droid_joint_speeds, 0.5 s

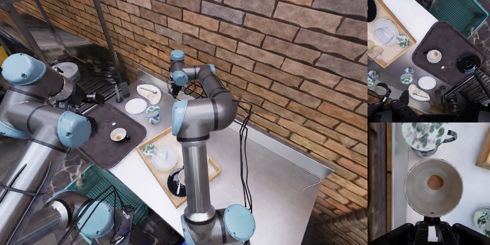R joints 99 -46 61 -109 -87 -46, 756 10 114, 5 7 -100, -83 56 0, 14. L joints 73 -127 112 -103 -83 -15, 370 317 432, 49 -2 -87, 1 100 -2, 88. Camera -129 -56 958, 62 1 -79, 2 -100 1

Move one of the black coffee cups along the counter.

[-0.10, -0.31, 0.12, 0.21, 0.03, -0.53, 1.00, 0.00, 0.00, 0.00, 0.00, 0.00, 0.00, 0.00]
